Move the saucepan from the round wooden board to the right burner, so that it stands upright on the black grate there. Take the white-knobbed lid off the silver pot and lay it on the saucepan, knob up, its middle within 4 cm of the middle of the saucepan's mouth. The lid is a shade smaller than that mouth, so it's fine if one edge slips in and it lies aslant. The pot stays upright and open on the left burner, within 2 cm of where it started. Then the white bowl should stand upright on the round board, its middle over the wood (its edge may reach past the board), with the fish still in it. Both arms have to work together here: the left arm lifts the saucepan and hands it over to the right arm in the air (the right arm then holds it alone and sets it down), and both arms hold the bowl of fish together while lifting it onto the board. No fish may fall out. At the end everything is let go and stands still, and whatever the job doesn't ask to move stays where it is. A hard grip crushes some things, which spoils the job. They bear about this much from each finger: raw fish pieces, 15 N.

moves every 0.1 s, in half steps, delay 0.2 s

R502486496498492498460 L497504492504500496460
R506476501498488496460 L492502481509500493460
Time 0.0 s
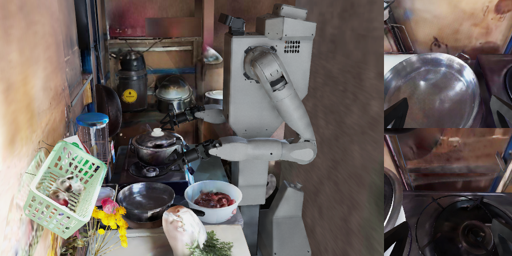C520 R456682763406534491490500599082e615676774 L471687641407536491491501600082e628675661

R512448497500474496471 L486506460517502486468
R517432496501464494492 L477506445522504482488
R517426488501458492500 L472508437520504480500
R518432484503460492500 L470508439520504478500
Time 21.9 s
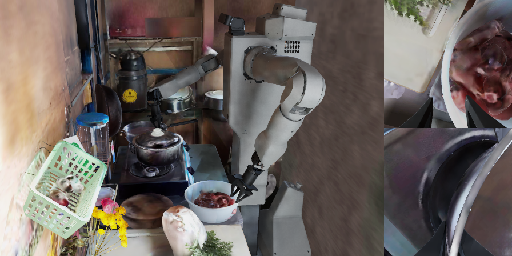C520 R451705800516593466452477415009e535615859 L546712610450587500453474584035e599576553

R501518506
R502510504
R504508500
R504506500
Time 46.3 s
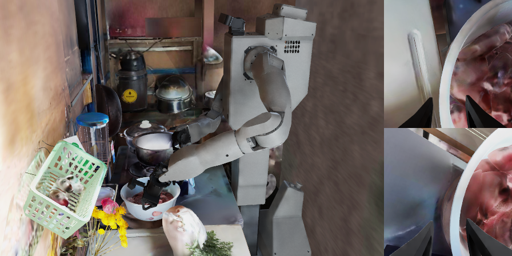C520 R485705642495592460415475454035e532677760 L455704593459586530511473596035e575612558

R517464550e519508536 L569462495
R519482534 L553480497
R518500518 L524492500
R505502509 L510500497
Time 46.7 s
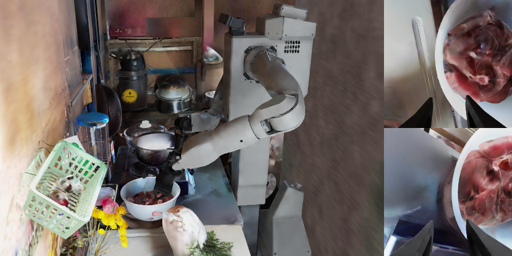C520 R487697649492591460415473454035e532677766 L466696593459586529512473596035e582600554

hold
hold
hold
hold
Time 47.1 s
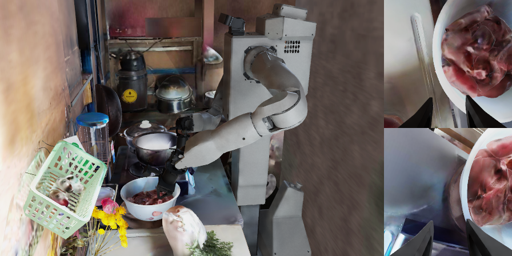C520 R488698650493592461415474454035e533677767 L467696592459587529512474596035e583598554

hold
hold
hold
hold
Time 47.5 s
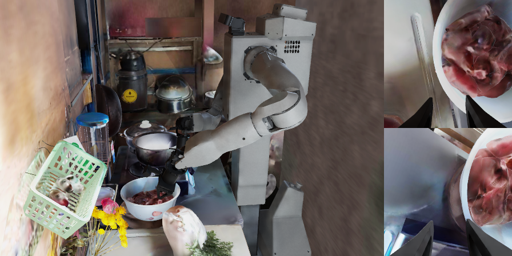C520 R488698651493592461415474454035e533677767 L467696592459587529512474596035e583598554

hold
hold
hold
hold
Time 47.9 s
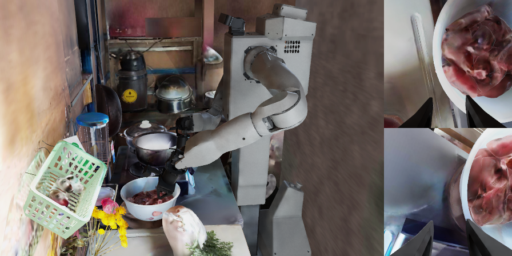C520 R488698651493592461415474454035e533677767 L467696592459587529512474596035e583598554

hold
hold
hold
hold
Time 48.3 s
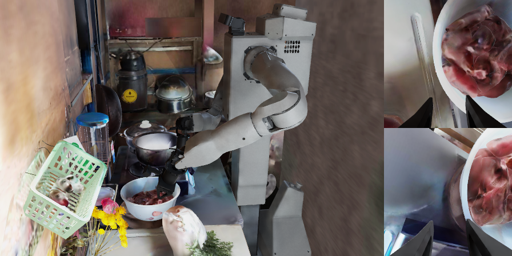C520 R488698651493592461415474454035e533677767 L467696592459587529512474596035e583598554

done
